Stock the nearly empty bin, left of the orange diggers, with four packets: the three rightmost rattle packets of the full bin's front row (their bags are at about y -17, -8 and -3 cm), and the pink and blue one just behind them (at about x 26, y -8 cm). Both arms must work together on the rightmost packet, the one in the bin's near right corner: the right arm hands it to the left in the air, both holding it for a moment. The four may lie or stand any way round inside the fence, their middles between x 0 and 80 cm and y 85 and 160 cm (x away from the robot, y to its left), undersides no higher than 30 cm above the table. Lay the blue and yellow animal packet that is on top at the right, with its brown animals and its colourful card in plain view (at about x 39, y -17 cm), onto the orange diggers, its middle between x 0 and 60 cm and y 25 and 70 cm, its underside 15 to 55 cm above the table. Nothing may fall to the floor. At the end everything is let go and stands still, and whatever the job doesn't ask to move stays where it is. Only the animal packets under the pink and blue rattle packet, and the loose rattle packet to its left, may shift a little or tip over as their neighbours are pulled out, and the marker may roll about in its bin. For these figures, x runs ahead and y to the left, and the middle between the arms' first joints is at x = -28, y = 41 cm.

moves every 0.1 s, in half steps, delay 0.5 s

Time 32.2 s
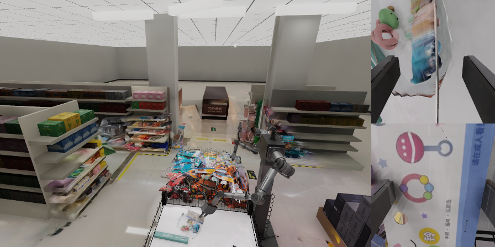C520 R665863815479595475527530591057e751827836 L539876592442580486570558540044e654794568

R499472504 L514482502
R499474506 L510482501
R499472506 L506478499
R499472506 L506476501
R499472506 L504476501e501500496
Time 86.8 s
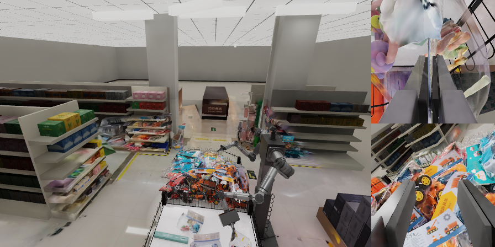C520 R604798778412519457477563574028e733831794 L601840519533576443594478525002e654784556

R585604595456538474500e598486492
R588594588460538477500e592482493
R587584584465536481500e586480494
R583572573469532484500e574478495
R576562566474530488500e566478494
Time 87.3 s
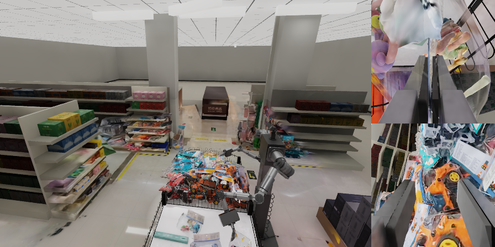C520 R620828805406529480522593529028e761833792 L601840519533576443594478525002e654784556

R569550555478524489500e556480496
R557538542482520490500e542484498
R541526532489514494500e532486497
R527516516495508497500e520492497
R511506508e508496499
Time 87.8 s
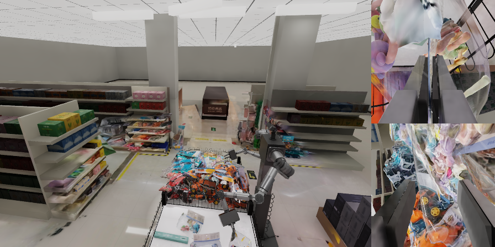C520 R641847827408539499539591488028e780828790 L601840519533576443594478525002e654784556

R504504501
hold
hold
hold
R493510497 L500510500
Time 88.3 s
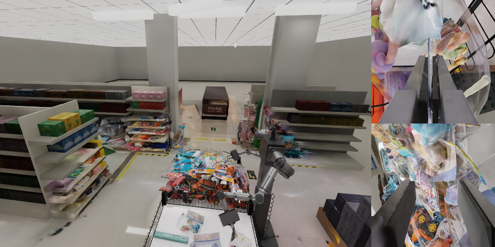C520 R651853834410544506541588475028e788825790 L601840519533576443594478525002e654784556

R487520494498498502500 L500520500
R485522492 L502524500
R485524492500496500500 L502526500
R485518494 L500522500
R482514499 L500522500
R476512500 L500522502
R474512500 L502524502
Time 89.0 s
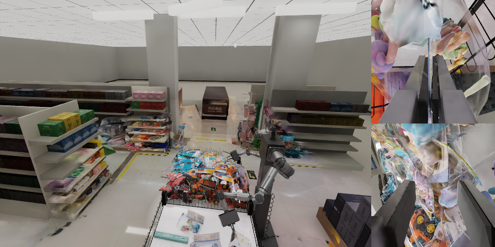C520 R649857833410543505541588475028e788826790 L600842519532576443594479525002e654784557

R474510500 L500524500
R476510500 L502522500
R482506501 L502518502
R488502500 L500514500
R494502501 L500506500
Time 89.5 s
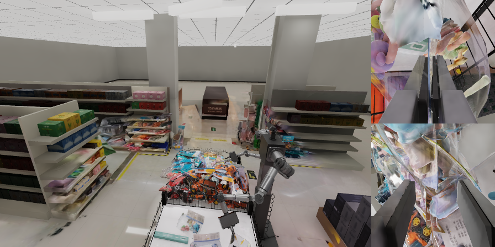C520 R643862833410543504541588475028e783827791 L600849519532576444594479525002e654786558

hold
R500500500500500502472 L500500500500500500540
R500500500500500502472 L500500500500500500540
R500502500500500500492 L500502500500500500526
hold
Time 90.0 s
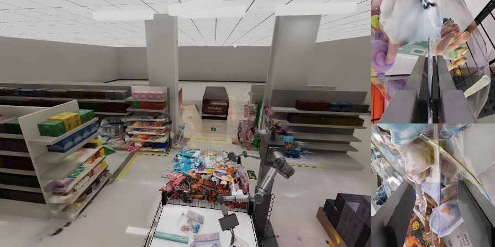C520 R640863833410543504541588475028e780829792 L600852519532576444594479525002e654787559

hold
hold
hold
hold
R506488499 L497490507
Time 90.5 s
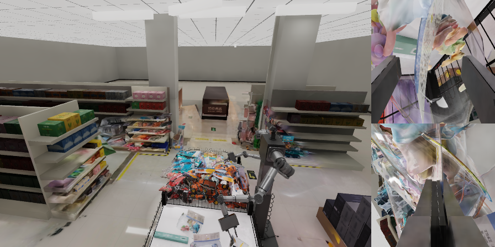C520 R640863833409542504540588476000e780829792 L600852519532576443594479525043e654787560

R510478499 L494482513
R512474500 L490480516
R512474500 L490480516
R512474500 L488478516
R510474501 L488478516
R510474501 L490480516
R512474500 L490480516
R512474500 L493476509
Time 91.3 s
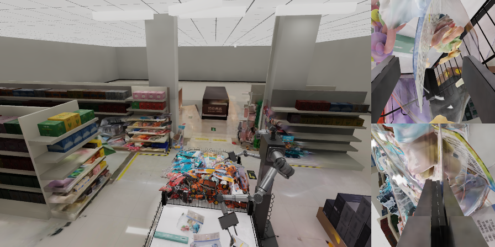C520 R642858832410543503541588476000e781828792 L600849522533576443594478525043e653786560

R510474503 L497474505
R510472503 L496472501
R510472503 L496472501
R510474503 L498472502
R510472501 L498472500
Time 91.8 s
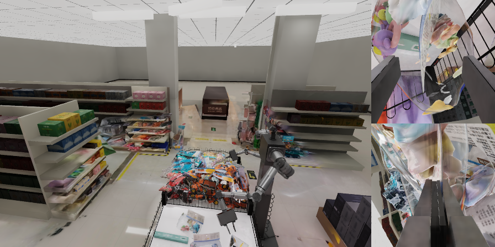C520 R645851832410542503540588475000e784827791 L597843526533576443594478525043e651784562

R510474501 L498474500
R508474503 L498474500
R507472503 L498472500
R506472501 L498472500
R507472503 L498472500
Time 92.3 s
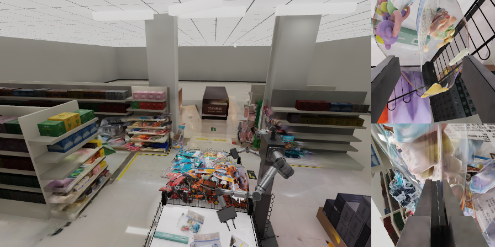C520 R647844832409542503540588475000e785827791 L597836526533575443594478525043e650782561

R505470503 L498472500
R505470503 L500472498
R505470503 L500472498
R505472503 L498474500
R505472503 L498474500
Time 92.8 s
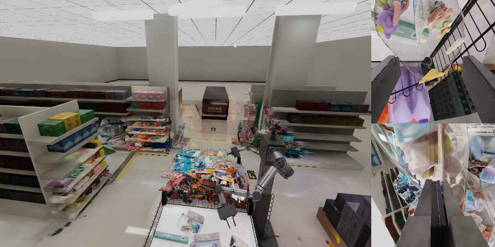C520 R649837832409542503540588475000e786826792 L596829526533575443594478525043e649779560

R502482502 L500484500
R500494502 L500496500
L500500500
hold
R491496495498498500500e490504501
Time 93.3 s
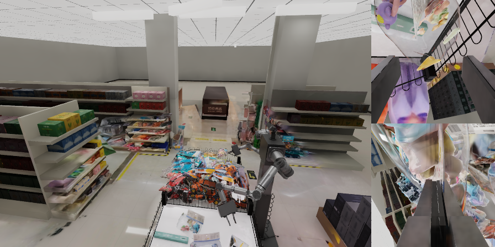C520 R651830833410543503541588475000e785827793 L596822526533575443594478525043e649777559

R469488480497492505500e468512503
R438474461496486511500e440520503
R408456441494480515500e409526503
R386436426493474521500e383526505
R374412409494468525500e361522506
R372394395496464527500e348512508
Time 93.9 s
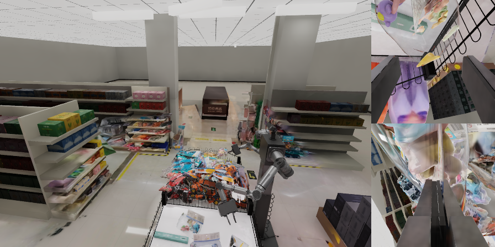C520 R649829832409542501540588475000e779828794 L596821526532575443594479525043e649776559

R377374389500462528500e342498509
R388362385504460530500e340484509
R405354387507460531500e346472508
R426356392508464529500e357462507
R443364401510468527500e374456506
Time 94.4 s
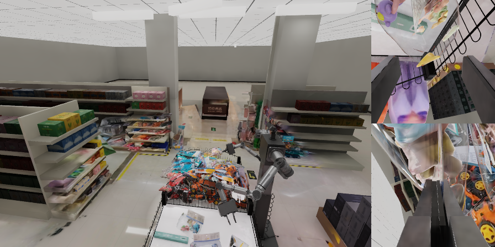C520 R620812810407525474530593480000e752832796 L596821526532575443594479525043e649776559

R462386419509472521500e398456507
R477412441509480517500e424462505
R487444468506490511500e456476502
R494478489501496504500e482490501
R498494498
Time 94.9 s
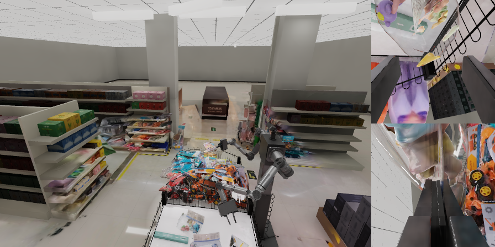C520 R597777781417505444510599494000e717827798 L596821526532575443594479525043e649776559

hold
hold
hold
L456500531497512510500e488502518
L350492621493540537500e467506561
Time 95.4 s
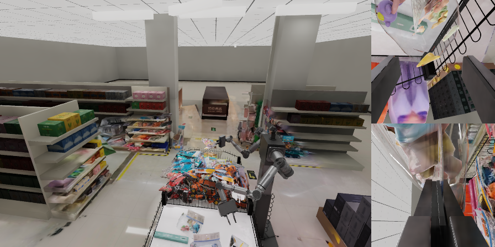C520 R594766772423501436503600498000e704822799 L596821526532575443594479525043e647777561

L252462750496570567500e443506611
L339466685500548544500e463504578
L354438735507554547500e466498586
L390448676505540538500e477498562
L411426719510544539500e474494574
L416418716510542541500e480492570
L467456620505522520500e488494540
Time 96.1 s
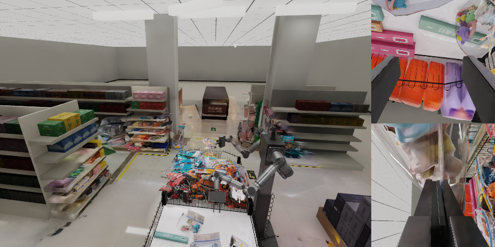C520 R594766772423501436503600498000e704822798 L557814566478576439598518487043e640777576

L496490525501504504500
hold
hold
hold
L492496558505512507500e502510514
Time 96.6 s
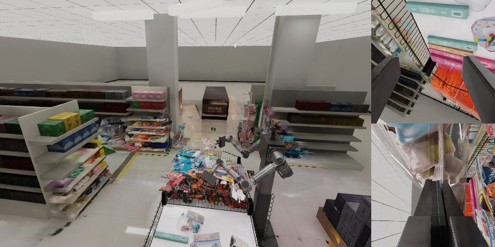C520 R594766772423501436503600498000e704822798 L537799609441568456580545461044e636777590

L488480710522540529500e506536554
L523444883545570548500e517562601
L536464764530548528500e513542573
L596426795543556528500e523546586
L572432718536542523500e517532560
L635398749548550523500e528538579
L600414675539536519500e522528555
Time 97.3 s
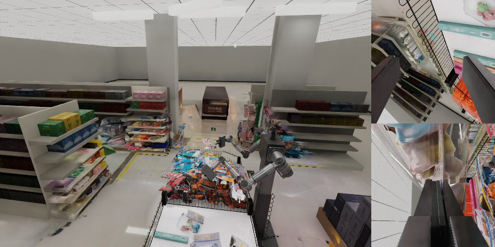C520 R594766772423501436503600498000e704822798 L537791650419557486556568452044e637781598

L633400665540540514500e527528563
L630390645541538516500e526524555
L575446574521520507500e515512532
L514492512
hold
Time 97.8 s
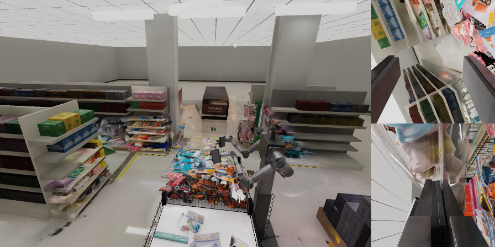C520 R594766772423501436503600498000e704822798 L561770710414534538520591465044e642791617

hold
hold
R511498492
R520494487
R522494485
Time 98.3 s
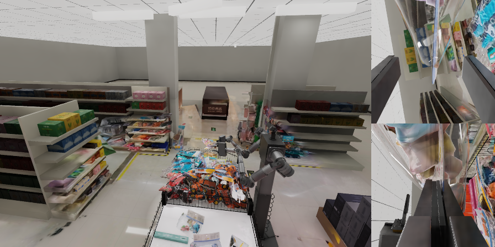C520 R594766772423501436503600498000e704822798 L578756728420519556509598480044e646794625

R522494485 Le514514516
R515496490 Le517518520
R515496490 L502502502
R520494487
R522494485
R522494485
R515498490 Le512510512
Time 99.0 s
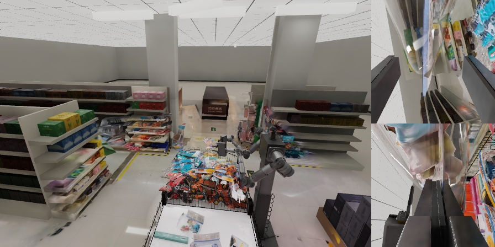C520 R599763769423500436502600498000e706823796 L577757728420519556509598480044e647796626

R505500495 L500500500500500500460e510508513
L500502502500500498460
L500500500498500500476
hold
hold
